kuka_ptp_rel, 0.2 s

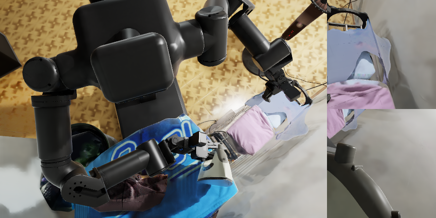R joints 107 -166 -64 -105 -59 -3 -35, 344 231 133, 42 87 -24, 90 -37 24, 25. L joints 51 27 46 -120 25 54 -4, 171 638 -11, 43 44 -79, 26 -90 -36, 106. Camera 270 11 938, -20 6 -98, 27 96 0

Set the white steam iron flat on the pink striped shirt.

R: PTP_REL {A1 -1.01, A2 1.81, A3 -0.96, A4 -2.57, A5 -1.90, A6 -0.18, A7 0.24}
R: GRIP(0.2)
L: GRIP(106.2)
